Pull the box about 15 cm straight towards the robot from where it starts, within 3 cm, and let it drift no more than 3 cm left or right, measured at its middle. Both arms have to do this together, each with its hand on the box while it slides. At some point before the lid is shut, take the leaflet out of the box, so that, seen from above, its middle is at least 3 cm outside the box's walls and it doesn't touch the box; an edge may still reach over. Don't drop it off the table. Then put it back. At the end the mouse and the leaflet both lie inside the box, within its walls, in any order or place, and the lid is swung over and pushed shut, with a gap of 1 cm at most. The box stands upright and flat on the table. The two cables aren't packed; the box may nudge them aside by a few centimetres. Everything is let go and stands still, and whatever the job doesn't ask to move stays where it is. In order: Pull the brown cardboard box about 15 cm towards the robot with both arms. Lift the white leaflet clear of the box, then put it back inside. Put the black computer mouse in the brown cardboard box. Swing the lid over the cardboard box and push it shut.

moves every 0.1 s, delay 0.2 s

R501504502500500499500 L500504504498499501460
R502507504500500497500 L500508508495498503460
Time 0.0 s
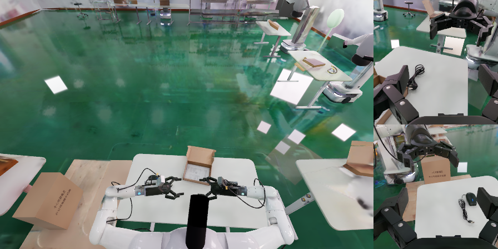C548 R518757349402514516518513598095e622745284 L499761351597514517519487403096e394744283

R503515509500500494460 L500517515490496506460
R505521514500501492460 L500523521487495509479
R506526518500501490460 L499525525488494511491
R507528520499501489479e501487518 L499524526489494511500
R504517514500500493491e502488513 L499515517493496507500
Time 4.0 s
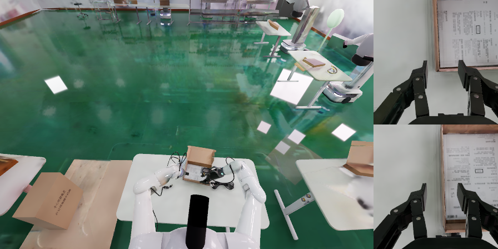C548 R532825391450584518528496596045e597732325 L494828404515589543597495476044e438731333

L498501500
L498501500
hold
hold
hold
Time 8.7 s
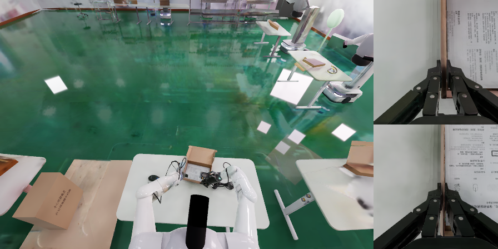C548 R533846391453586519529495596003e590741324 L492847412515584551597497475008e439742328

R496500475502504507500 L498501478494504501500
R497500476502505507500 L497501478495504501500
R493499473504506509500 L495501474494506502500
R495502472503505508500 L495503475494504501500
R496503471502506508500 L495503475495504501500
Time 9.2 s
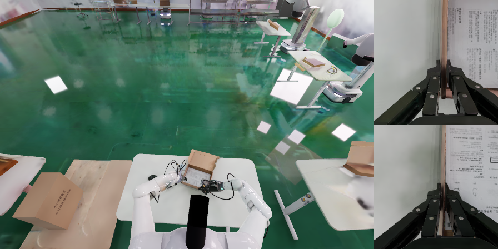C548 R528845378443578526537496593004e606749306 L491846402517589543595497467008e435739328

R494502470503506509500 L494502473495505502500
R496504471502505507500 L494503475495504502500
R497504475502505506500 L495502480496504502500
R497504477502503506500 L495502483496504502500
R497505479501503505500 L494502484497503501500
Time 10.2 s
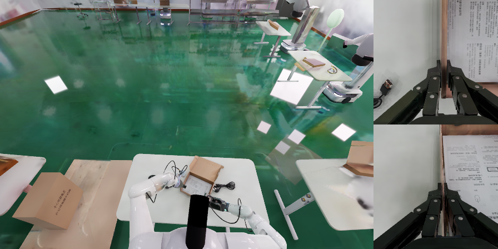C548 R523844358431559541550498587002e615758273 L491847384520594530590495456008e430736328

R498505488500502502500 L493503493498501502500
R498504489 L493503494
R498504490499501502500 L493502495
R500504493 L494502497
R500504495 L494502499
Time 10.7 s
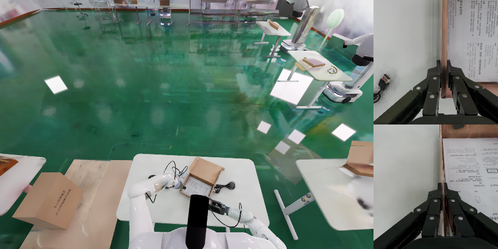C548 R522844355430556544551498586002e614759268 L490847382519594528589495454008e430736328

R500504496 L494502499
R500504496 L494502500
R500504496 L494502500
R501504497 L495502500
R501504497 L495502500
R501503498 L496501501
R502502498 L497500501
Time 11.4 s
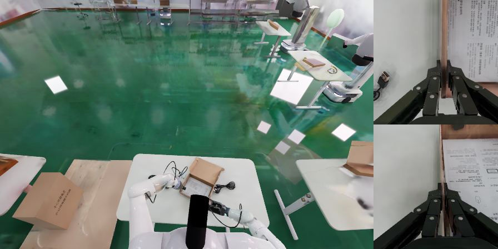C548 R522844354429555544552499586002e614760267 L490847381519594527589495454008e430736328

R502502498 L497500501
R501502499 L498500501
R501502499 L498500501
R502502499 L498500501
R502502499 L498500501
R501502499 L498500501
R502502499500500499525 L498500501500501500519
R502502499500500499525 L499500501500501500519
R501499501501500499517 L502500500500500500514
R500498503 L505499499
L504499498
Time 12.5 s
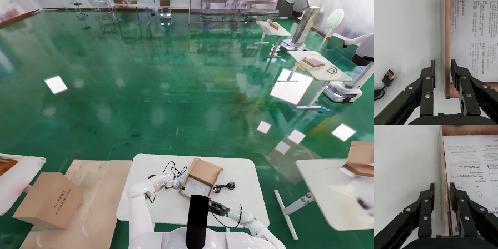C548 R522845353429556543552499586024e614760267 L488847381518595527589496455024e429736328

L502500498
hold
R500491500501499502500 L501493499498500500500
R499483500501499504500 L501485499497500501500
R501472504500498505494 L499469504498501502540
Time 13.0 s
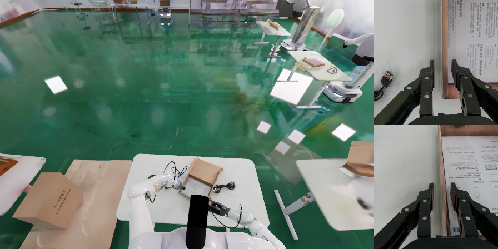C548 R522845353429556543551498586025e614759267 L488847381518595527589496454025e430734328

R502464506500497505494 L497458505497503503540
R505468521496496500495 L489462511500508503538
R505479529492495494500 L483470515502513504519
R508483542494495487500 L472480514503514505508
R508485548495496485500 L468483516504515504500
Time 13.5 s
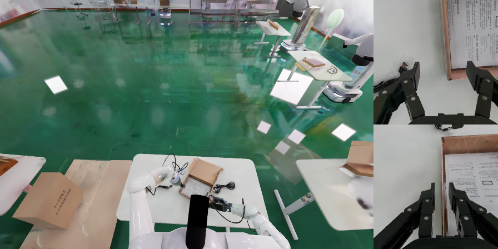C548 R522833355425555535547508588020e617754275 L484834381514597521583500445071e431725332

R506488546498495483500 L465488514504515505500
R502489543498496483500 L464490514504514505500
R499492537500497482500 L465493512504516505500
R497494534501498482500 L463495512503515506500
R496497529502499482500 L464496513503515506500
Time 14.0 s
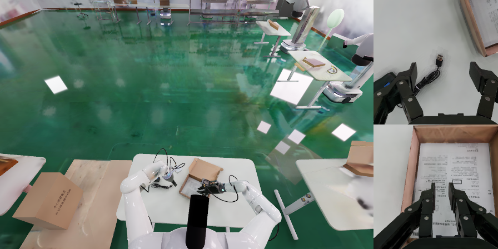C548 R526832373443579524545506589019e612742305 L469827388512597523561511422075e424719331

R496498526502500482500 L465497513504515505500
R494500522503500481500 L465499512504515505500
R493501520503501482500 L463501511504515505500
R492505517505501484500 L464503511503515505500
R494510516506502485500 L463505511503515506500
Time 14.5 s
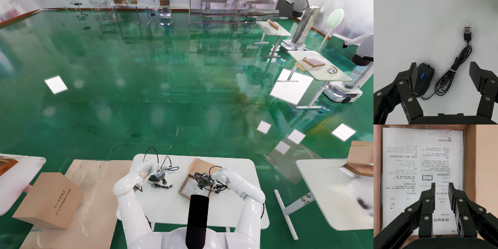C548 R527834385473593526547489587019e595735324 L452825394509596526531522408075e417717327

R494519512506501488500 L466507510503515505500
R493522510507501492500 L470507508503513504500
R495519504505501495500 L477506505502508503500
R496513501503500497500 L482505504502506502500
R497508502 L484505505502506502500
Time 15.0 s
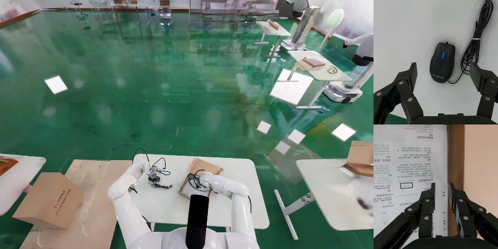C548 R527842392495593538547469582019e578738331 L436827400508595529502529404075e411717323

R498506501501500499500 L484505504501505502500
R498504502 L489504503501504501500
R498504501501500499500 L492503503501504501500
R499503500 L493502502
R498502499 L494501503501502500500
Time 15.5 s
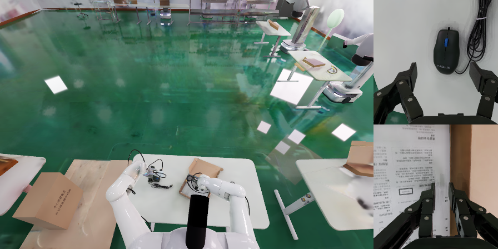C548 R526845393498592540547466581019e574741330 L430829401507595530490531405075e409718321

L494501503501503500500
L493502503501502501500
L495501503501502500500
Re500495502 L498500503
Re500495502 L499499502
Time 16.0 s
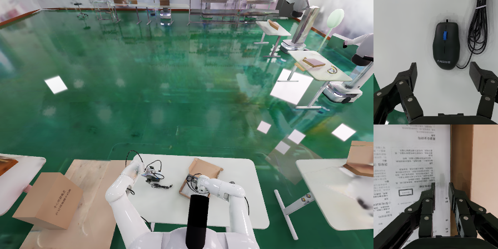C548 R526846393498591541546465581019e574741330 L427831402507595530483531406075e409719321

R499498502 L502498503
L502498503
L502498503
L502498503
L501498502
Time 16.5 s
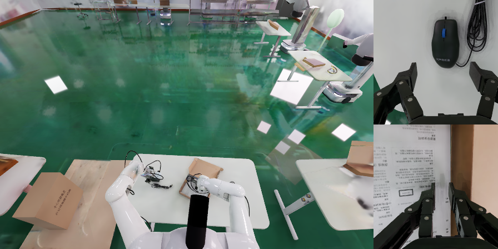C548 R526846393498591541546465581019e574741330 L426831402507595530482531407075e408719320

hold
hold
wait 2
R501502501
R502504502500498500500
R501505501
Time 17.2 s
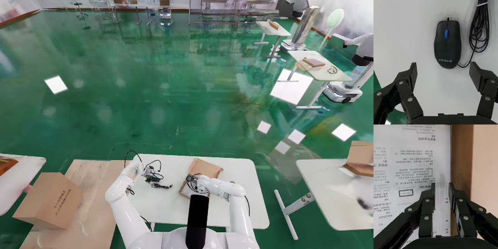C548 R526846393498591541546465581019e574740330 L426831403507595531483532407075e408719320

R502506499
R501507498
R500506499
R500506500
R500506500
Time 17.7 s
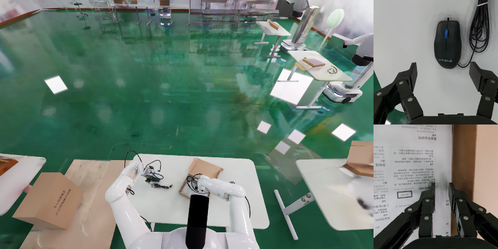C548 R526848394497591541545465582019e574741330 L426830403507595531483532407075e408719320

R500500500
R500500500
hold
hold
R499502498
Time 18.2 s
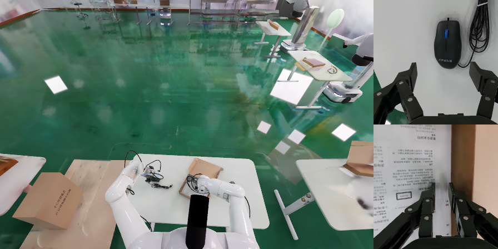C548 R526849394498591541545464582019e574741330 L426830403507595531483532407075e408719320

R498504496
R496504492
R494503487
R493503485
R493503486
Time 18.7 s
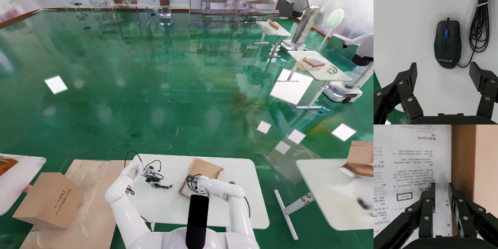C548 R526849394498591542546464581019e573742329 L426830403507595531483532407075e408719320

R496497490
R498492492
R501492499
R503493507
R504495508
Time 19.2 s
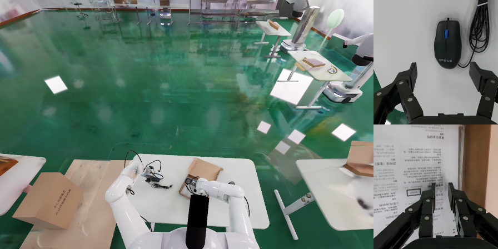C548 R524848389498591540545465582018e573742329 L426830403507595531483532407075e408719320

R504495507
R504495507
R503496507
R502497505
R501498503
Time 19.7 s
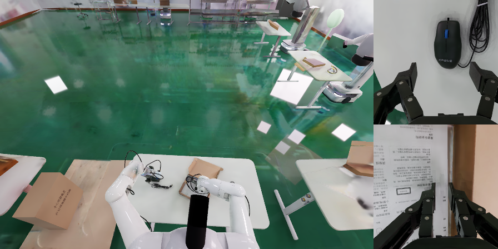C548 R525845392498591541545465582018e574740330 L426830403507595531483532407075e408719320

R500499502
R500499501
hold
hold
hold
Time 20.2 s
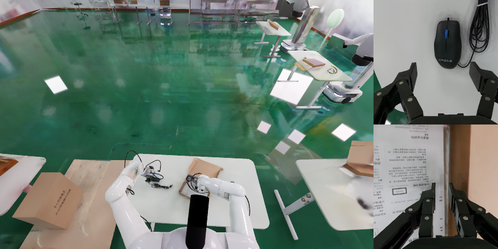C548 R526845393498591541545465582018e574740331 L426830403507595531483532407075e408719320

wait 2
R501503500
R501506500501501501500
R502507500
R502507499
R501506499
R501507499
R501507499
R500507500
